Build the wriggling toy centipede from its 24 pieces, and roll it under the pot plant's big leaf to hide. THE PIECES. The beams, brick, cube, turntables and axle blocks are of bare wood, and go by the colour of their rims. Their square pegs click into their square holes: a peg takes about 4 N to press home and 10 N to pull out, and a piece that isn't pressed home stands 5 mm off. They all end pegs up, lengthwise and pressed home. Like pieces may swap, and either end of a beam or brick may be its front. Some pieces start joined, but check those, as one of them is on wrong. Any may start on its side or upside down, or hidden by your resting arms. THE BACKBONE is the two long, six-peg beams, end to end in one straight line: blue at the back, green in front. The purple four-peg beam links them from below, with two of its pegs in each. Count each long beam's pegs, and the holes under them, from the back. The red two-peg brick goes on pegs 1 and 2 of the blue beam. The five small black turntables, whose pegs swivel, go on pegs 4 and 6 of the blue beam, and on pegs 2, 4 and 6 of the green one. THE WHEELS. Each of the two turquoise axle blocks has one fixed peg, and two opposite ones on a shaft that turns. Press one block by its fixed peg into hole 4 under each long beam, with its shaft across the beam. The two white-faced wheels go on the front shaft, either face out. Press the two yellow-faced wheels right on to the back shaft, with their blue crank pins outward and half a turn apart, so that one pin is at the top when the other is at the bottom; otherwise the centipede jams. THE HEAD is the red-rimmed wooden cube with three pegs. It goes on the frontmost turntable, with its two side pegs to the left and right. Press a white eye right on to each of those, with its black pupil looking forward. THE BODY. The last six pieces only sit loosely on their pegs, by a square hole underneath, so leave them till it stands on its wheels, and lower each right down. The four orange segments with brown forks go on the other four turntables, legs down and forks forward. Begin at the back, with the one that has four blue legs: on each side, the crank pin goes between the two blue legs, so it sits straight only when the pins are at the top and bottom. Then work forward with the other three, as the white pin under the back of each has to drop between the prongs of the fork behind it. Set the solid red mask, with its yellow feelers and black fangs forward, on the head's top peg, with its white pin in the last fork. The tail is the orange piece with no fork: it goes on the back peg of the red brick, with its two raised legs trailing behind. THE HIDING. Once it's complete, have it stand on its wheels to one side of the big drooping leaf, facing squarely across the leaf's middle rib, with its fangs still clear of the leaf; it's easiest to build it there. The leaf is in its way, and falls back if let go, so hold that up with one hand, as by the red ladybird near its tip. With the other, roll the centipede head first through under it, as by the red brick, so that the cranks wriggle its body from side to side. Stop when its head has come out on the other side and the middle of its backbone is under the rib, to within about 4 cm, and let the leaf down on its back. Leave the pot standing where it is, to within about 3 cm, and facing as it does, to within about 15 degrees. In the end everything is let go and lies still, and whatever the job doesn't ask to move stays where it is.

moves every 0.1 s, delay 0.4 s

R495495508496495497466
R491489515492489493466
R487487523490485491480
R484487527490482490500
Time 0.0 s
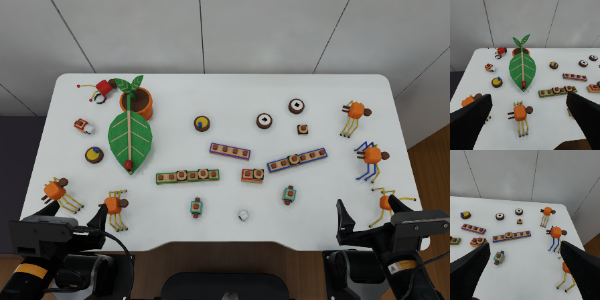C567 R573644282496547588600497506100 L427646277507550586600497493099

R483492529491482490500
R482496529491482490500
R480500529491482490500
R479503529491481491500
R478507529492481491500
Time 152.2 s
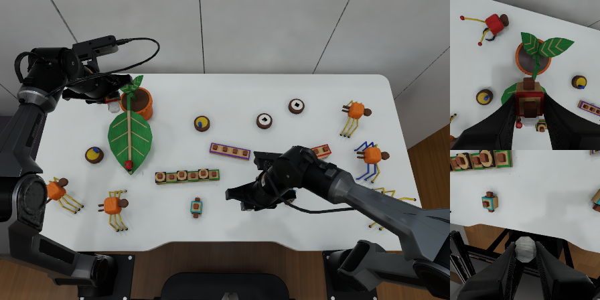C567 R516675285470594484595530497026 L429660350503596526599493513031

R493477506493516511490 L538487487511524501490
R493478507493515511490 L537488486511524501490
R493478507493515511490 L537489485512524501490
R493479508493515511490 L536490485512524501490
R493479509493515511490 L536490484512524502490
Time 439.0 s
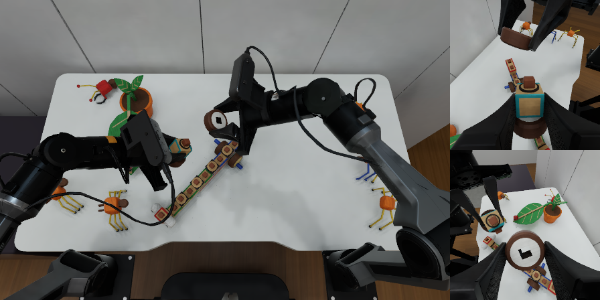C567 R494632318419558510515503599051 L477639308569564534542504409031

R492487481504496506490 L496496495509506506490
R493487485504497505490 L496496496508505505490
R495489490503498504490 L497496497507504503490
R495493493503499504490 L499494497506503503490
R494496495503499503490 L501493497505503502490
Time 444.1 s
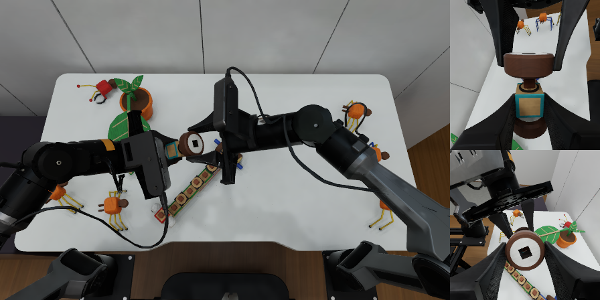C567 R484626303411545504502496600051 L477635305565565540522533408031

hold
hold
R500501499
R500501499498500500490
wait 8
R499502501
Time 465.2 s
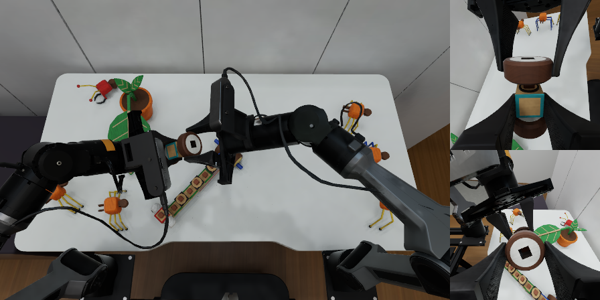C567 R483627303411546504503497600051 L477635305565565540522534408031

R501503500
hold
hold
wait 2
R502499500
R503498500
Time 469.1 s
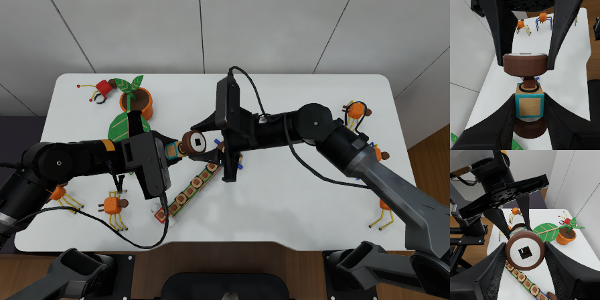C567 R485627305411546504504498600051 L477635305565565540522534408031

R501497499
R501498499500500500490
R501498500
R501498499
R501498499
R501498499
R501498499
R501498499
R501498499
R501498499
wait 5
L501500501
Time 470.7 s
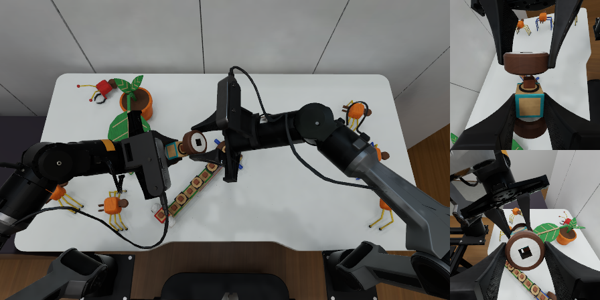C567 R485627305411546504504498600051 L477635305565565540522534408031

L503501503501501500490
L504501504
L504501505
L503501506
L503501505
L503500504
L503500504
L503500504
L502500504
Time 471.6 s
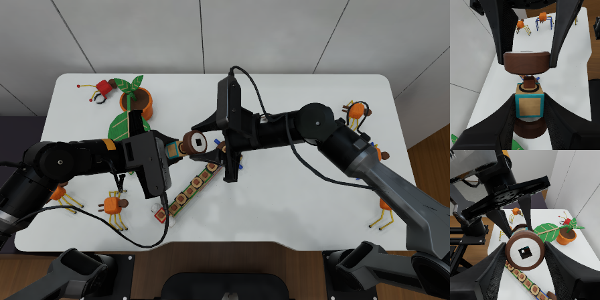C567 R485627305411546504504498600051 L477635306565565539521534408031

L502500503
L502500503
L502500503
L502500503
L502500503
L502500503
L502500503
L502500503
L502500502
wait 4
L503498499501501501490
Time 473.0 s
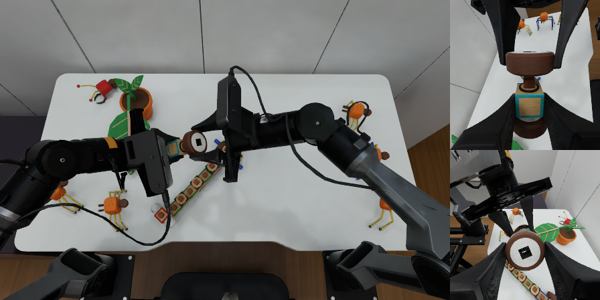C567 R485627305411546504504498600051 L477635307565565540522534409031

L505497499
L504498500
L500500501
L498501501
L498501501
L498501501
L498501501
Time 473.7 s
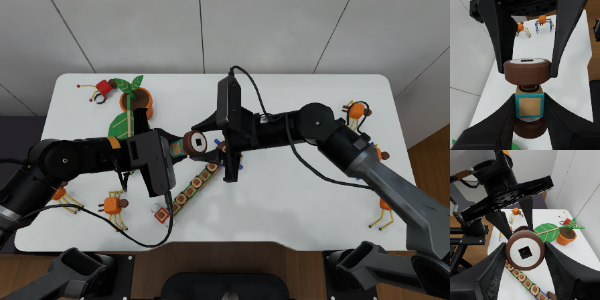C567 R485627305411546504504498600051 L479634306566564539520535409031

L498502501
L498502500
L498502500
L498502500
L499502500
L498502500
L498502500
L498502500
L498501500
L498502500
L499502500
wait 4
L500500500498500500490
L500498499497500500490
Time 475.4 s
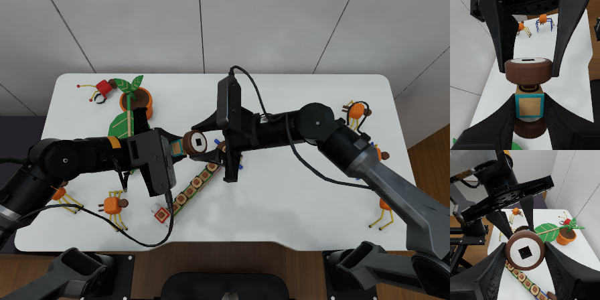C567 R485627305411546504504498600051 L479634307565565540521535409031

L501498499
L501498498
L501498499
L501498499
L502497499
L503497499
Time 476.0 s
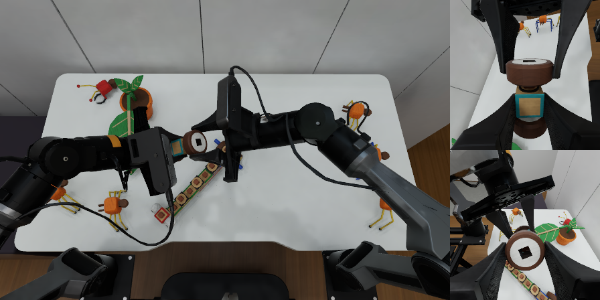C567 R485627305411546504504498600051 L479634307565565539521534408031

L503497499
L502498499
hold
hold
hold
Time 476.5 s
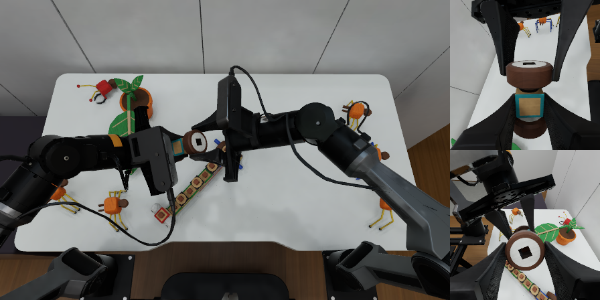C567 R485627305411546504504498600051 L480633307565566539521533408031

hold
R499507499499500499490 L504492499500502498490
R498513497498499497490 L507484499501503495490
R497516497497498497490 L509480498502502493490
R497520496496498496490 L511475498503502492490
R497524495495498495490 L513471497503501490490
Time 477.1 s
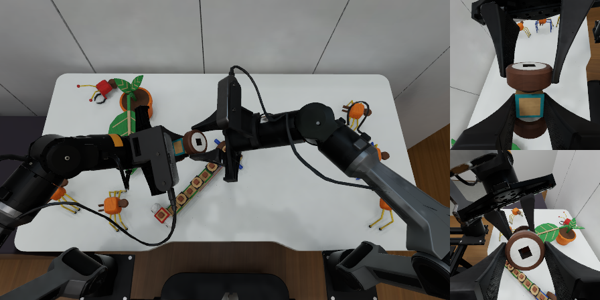C567 R485627305411546504504497600051 L480633307565566538521533408031

R496528495494498494490 L514467497504501489490
R496528496494498494490 L512470498504500490490
R496527496495498494490 L512470498504500490490
R497521497496498496490 L509477499503500492490
R498516498497499497490 L507482499503500494490
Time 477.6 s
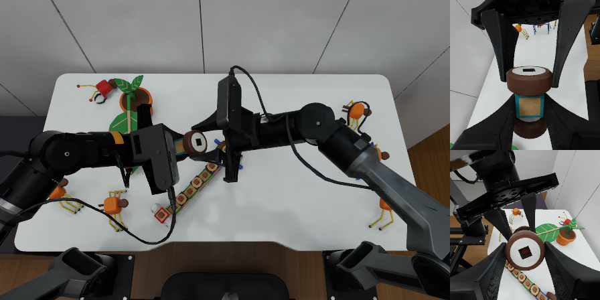C567 R485627304411545504504498600051 L481632306566566536519532407031

R499513499498499497490 L505486499503500495490
R499512500498499498490 L505487500502500496490
R499510500 L504490500502500497490
R500507501499500499490 L503492500
R500505501 L502495500501500498490
R500503501500501499490 L500497500501500499490
R500501501500501500490 L499500500500500500490
R501500502
R501501501
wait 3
R500501500500500500516
R500501500500500500516
R500501500500500500514
hold
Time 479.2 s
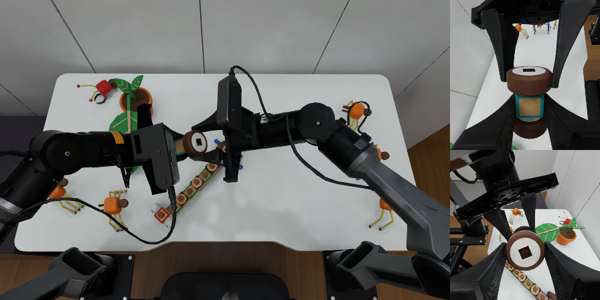C567 R485627304411546504504498600051 L481632306566566536519532407031

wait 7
R509496500
R519491500
R518500501501497496500
R512513501502493491500
R504525502503490487500 L494499503498496500490
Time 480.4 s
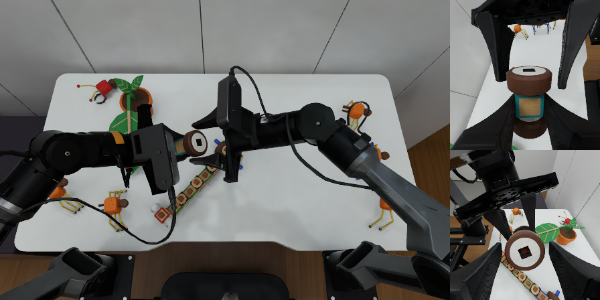C567 R486627305411546505504498600066 L481632306566566536519532407031

R499530505504488486500 L488497506496492500490
R496534506504488486500 L480498510494485500490
R494535505505487486500 L473500513493480500490
R493536504505487486500 L469504514493477500490
R492536502505486487500 L467507513493476500490
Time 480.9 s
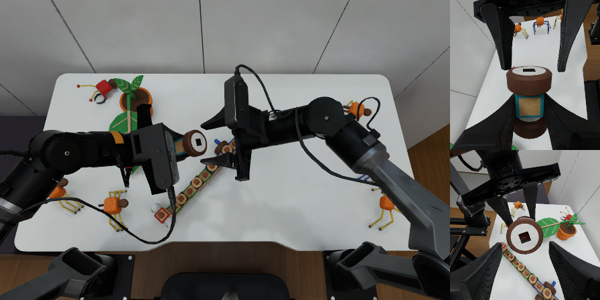C567 R490630305416554499496495600066 L480632307565567536522530407031

R491537501504486487500 L467511512493476500490
R491538501504486487500 L466513512494475500490
R491538500504485487500 L466514512494475500490
R491539500504485487500 L465515511495475499490
R491540499504485488500 L464515510496475499490
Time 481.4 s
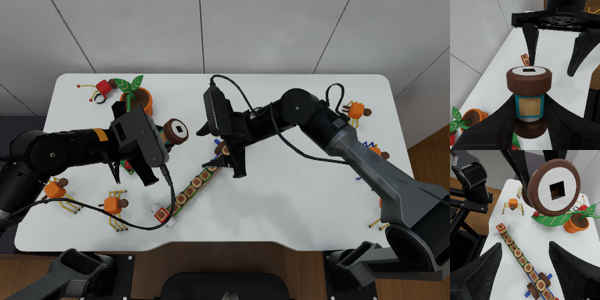C567 R488645307427568490479492597066 L469633311554571546548520415031

R491541499504485488500 L464516509496475498490
R492542499504485488500 L463516508497475498490
R492542498504485488500 L463516507498475497490
R493543498504485488500 L463515505499475497490
R494544497504485488500 L463515504499475497490
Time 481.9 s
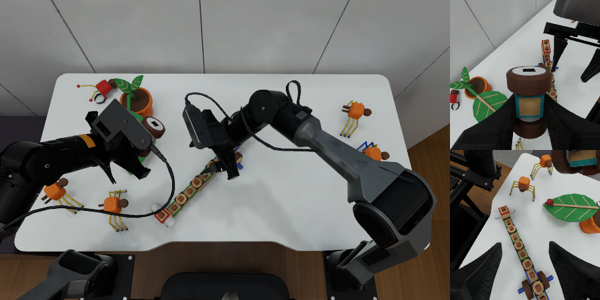C567 R485661307442579482460492591066 L456639314538575555574512433031

R495544497504486489500 L465514503499476497490
R496540497503487490500 L469512502500479498490
R497534498503489492500 L474510502501482498490
R498527499503491494500 L478507501502486499490
R499522499502493495500 L482505501502489499490
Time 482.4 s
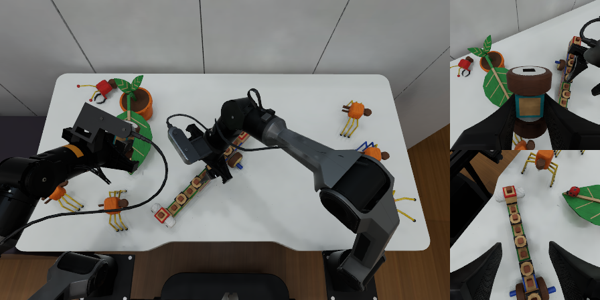C567 R482678306459588476442495581066 L442646314522576561592505461031

R498518500502494496500 L486503501502491500490
R498515501502495497500 L488502502502493500490
R498513501502496497500 L489502502503494500490
R498512502502496498500 L490502501503495500490
R498512501502496498500 L491502501502495500490
